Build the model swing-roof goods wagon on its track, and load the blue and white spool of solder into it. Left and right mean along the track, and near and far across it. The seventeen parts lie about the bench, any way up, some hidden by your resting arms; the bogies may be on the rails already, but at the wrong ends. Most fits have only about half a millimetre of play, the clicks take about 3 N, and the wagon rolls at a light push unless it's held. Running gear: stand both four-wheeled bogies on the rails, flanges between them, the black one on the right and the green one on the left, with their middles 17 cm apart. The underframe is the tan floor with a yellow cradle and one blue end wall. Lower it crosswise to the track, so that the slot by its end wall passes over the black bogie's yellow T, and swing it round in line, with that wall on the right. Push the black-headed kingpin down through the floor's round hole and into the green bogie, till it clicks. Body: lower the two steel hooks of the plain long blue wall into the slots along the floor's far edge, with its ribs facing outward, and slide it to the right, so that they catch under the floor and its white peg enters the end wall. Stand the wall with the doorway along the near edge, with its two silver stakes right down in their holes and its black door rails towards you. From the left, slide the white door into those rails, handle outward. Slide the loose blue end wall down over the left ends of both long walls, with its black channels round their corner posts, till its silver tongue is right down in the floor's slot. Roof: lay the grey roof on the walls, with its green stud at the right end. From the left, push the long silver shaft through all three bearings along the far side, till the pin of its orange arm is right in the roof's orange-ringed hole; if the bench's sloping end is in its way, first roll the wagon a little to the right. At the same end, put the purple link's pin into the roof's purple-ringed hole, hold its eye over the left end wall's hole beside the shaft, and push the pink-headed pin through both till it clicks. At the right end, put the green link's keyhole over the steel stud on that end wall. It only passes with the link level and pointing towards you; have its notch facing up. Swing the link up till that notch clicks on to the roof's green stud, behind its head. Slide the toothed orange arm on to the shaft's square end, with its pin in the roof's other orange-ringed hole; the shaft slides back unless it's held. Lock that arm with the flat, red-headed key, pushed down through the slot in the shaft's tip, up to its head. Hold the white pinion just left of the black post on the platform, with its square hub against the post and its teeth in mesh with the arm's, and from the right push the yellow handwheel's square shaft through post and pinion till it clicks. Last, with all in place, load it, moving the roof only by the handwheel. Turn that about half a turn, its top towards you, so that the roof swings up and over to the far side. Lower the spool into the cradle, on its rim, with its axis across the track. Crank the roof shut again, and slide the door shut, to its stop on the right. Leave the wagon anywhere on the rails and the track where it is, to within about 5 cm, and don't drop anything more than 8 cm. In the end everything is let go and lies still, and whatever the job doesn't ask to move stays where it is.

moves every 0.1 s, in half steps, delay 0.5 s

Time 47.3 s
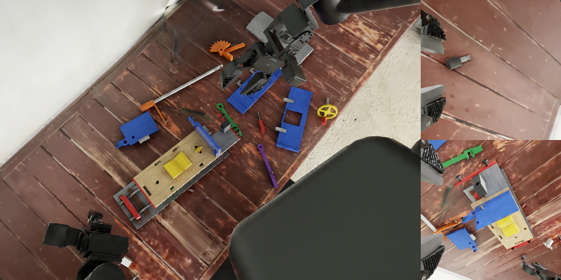C574 R518686341443574465422438495070e614587344 L408723241445583507514501599046e482643166

L497502500501476499500
hold
L496498496
L500500497
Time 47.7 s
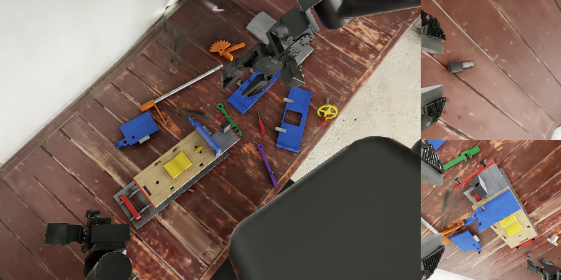C574 R518687341443574465421439498070e614587344 L408724240445584495492500600046e486646172

hold
L490518496
L483532495499502501500
L481532496
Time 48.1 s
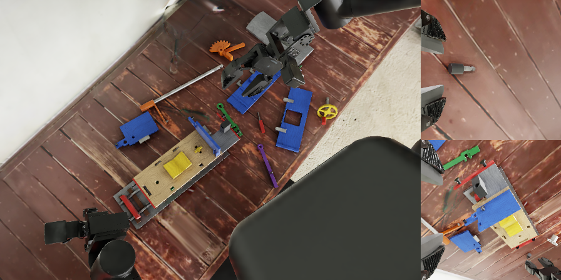C574 R518687341443575465421439498070e614587344 L408724241446584490482500598046e488648177

L487524499
L492514500
L493512502
L494512503
L493512502
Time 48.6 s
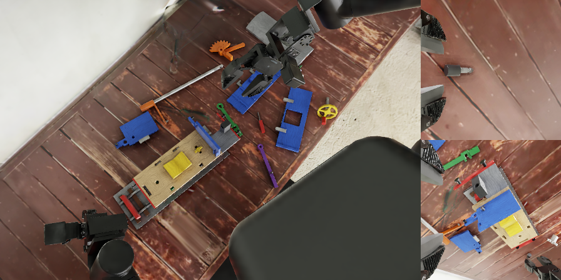C574 R518687341443575465421439498070e614587344 L405729239446584490483500598046e487648178

L493512502
L493512502
L493512502
L496508502501500501460
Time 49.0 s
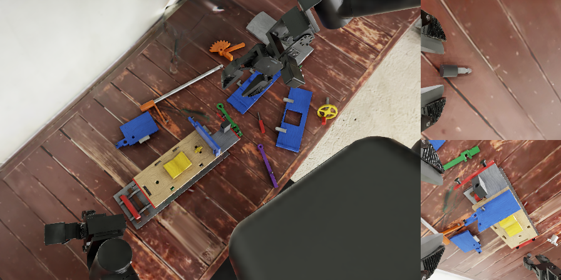C574 R518687341443575465421439498070e614587344 L403732239446584490482500598046e486648180

L500502503501500501460
L503502503500500500463e490496496
L503502503500500500481e490496496
L501502501500502500481
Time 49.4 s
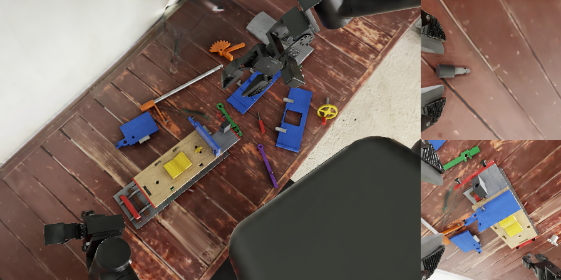C574 R518687341443575465421439498070e614587344 L402734239446584490482500598046e485647181

L503502500500502500481
hold
hold
hold
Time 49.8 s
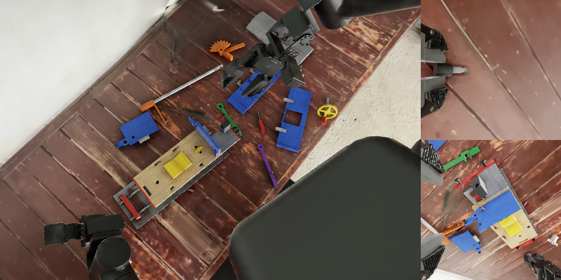C574 R518687341443575465421439498070e614587344 L401734239445583490482499598020e484647181

hold
hold
hold
L507468504500498497490
L514434508503496494490
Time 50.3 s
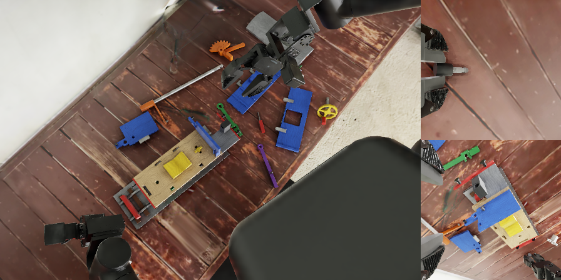C574 R518687341443575465421439498070e614587344 L401734239445583491483499598020e484647181

L522438529514494491490
L538462538521490484490
L541482533515492484490
L538480536515490484490
L545478540519488480490
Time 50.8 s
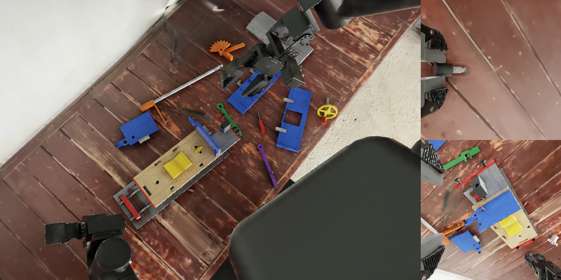C574 R518687341443575465421439498070e614587344 L404729240448585490482500598020e484647180

L537482537518492484490
L535482533515490484490
L546478538518488478490
L536478534515492484490
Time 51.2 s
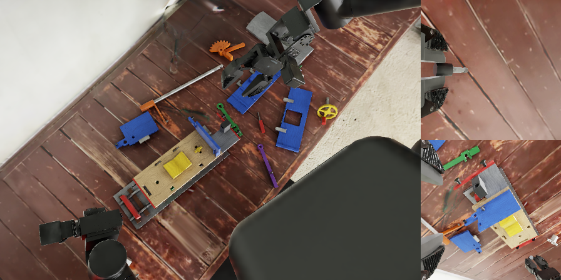C574 R518687341443575465421439498070e614587344 L413724246459591497475492596020e487648179

L533478529514490483490e496498499
L545476534515488475490e493498499
L531478529512494484490
L529476533514492483490
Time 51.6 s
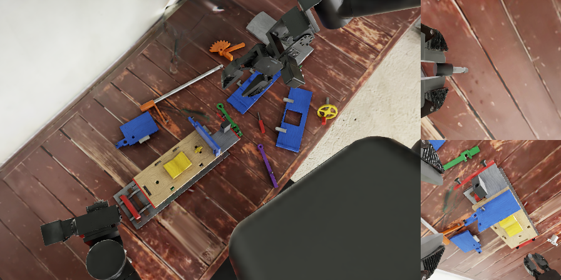C574 R518687341443575465421439498070e614587344 L424721254474596507466484593020e490649180

L544472535516490474490
L529478527511492483490e483494492
L526476525509492481490e474492487
L539470531513492474490
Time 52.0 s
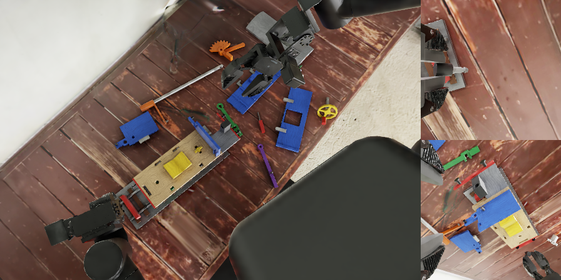C574 R518687341443575465421439498070e614587344 L432718260487598514459482589020e491649181

L545464540517492470490
L542466534516490468490e489496503
L535470527513490468490e476494496
L529470525510494471490
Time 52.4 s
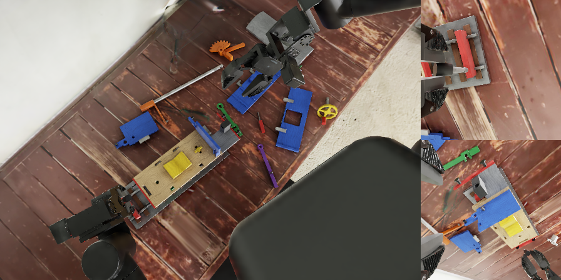C574 R518687341443575465421439498070e614587344 L441714265503598521450483585020e491649182

L526474522512494470490
L523476522512494470490
L519478518510494469490e467490500
L516478518510496469490e462488497
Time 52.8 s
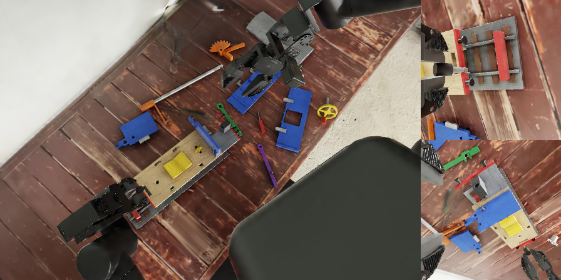C574 R518687341443575465421439498070e614587344 L452708272524591533441487580020e489649183

L502490507504498481490
L500502508504498487490
L503508508504498487490e473490497
L500508506504498490490e467486488
